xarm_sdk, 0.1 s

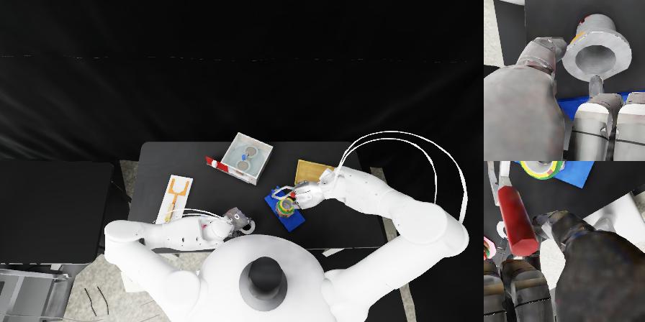R 344 -173 260, 30 10 -95, 22 -97 -3, 0, tips -33 -96 186, -33 -99 187, -18 -80 94, 2 -80 88, 23 -81 82. L 270 62 100, 0 0 -100, 80 -60 0, 43, tips -43 75 196, -42 126 197, -17 77 97, 3 78 91, 24 78 85. Camera 8 50 1295, 45 1 -90, 0 -100 -1
right.set_servo_cartesian([343.9, -172.7, 259.9, -178.2, -18.4, 12.2])
right.set_gripper_position(0)
right.move_thumb(-33.3, -96.4, 186.3)
right.move_index(-32.5, -99.4, 186.7)
right.move_middle(-18.3, -79.7, 94.0)
right.move_ring(1.8, -80.4, 87.7)
right.move_little(23.1, -80.9, 81.7)
left.set_servo_cartesian([269.6, 62.1, 100.1, 180.0, 0.2, 53.3])
left.set_gripper_position(389)
left.move_thumb(-43.4, 74.6, 196.1)
left.move_index(-42.2, 126.4, 197.0)
left.move_middle(-17.2, 77.3, 97.4)
left.move_ring(2.6, 77.6, 91.4)
left.move_little(24.0, 78.4, 84.9)

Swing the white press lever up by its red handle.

right.set_servo_cartesian([353.6, -166.4, 266.8, -178.3, -19.8, 12.2])
left.set_servo_cartesian([269.6, 62.2, 100.0, 180.0, 0.2, 53.3])
left.set_gripper_position(411)
left.move_thumb(-43.1, 75.2, 195.9)
left.move_index(-42.1, 126.3, 197.0)
